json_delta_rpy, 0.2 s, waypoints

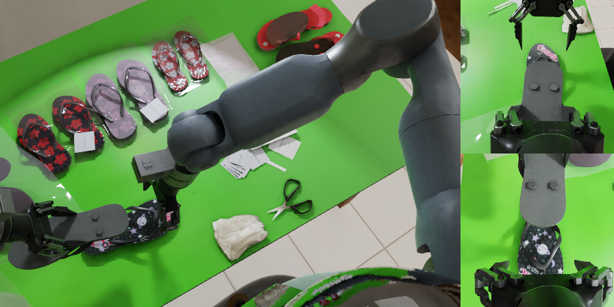R 397 67 72, 5 44 -90, 99 -17 -3, 102. L 429 210 128, -9 -46 -88, -99 15 2, 63. Camera 118 37 958, 32 -20 -93, -54 -84 0

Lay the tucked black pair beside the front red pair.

{"right": {"position": {"x": -2.9, "y": 0.0, "z": -6.5}, "rotation": {"roll": -4.5, "pitch": -1.0, "yaw": 1.9}, "grip": 1.00}, "left": {"position": {"x": -0.8, "y": 3.7, "z": -5.3}, "rotation": {"roll": 3.4, "pitch": -1.5, "yaw": -1.4}, "grip": 0.21}}
